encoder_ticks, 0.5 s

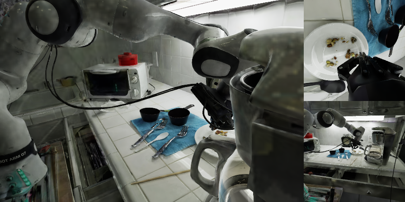R joints -27 44 -10 -74 31 106 -36, 634 -318 37, 10 40 -91, 15 90 41, 9. Camera 162 -696 374, 47 81 -36, 85 -52 -7
1740,2553,1930,1211,2397,3257,1640,9

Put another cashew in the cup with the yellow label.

1742,2533,1925,1208,2388,3237,1648,0
